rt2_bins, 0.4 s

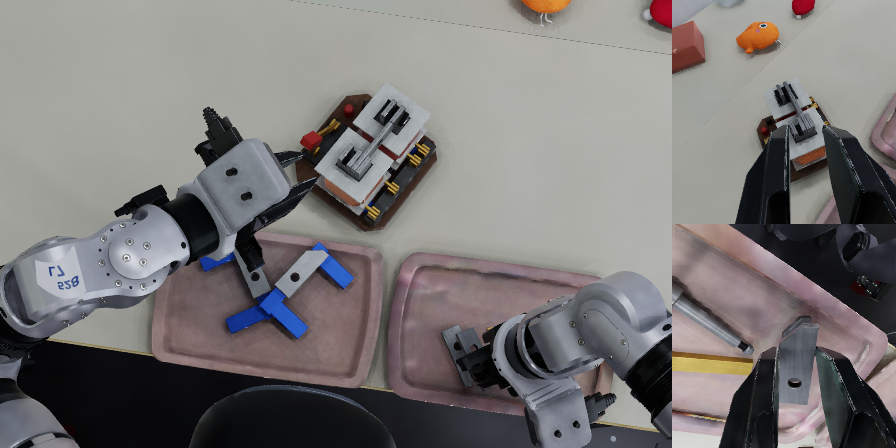R 184 -148 45, -10 20 -98, -54 82 22, 20. L 305 45 194, 63 -63 -45, -75 -64 -16, 19. Camera 84 -18 916, 24 3 -97, 14 -99 0

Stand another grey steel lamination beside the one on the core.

0 121 152 130 168 154 154 255 109 123 125 147 118 79 193
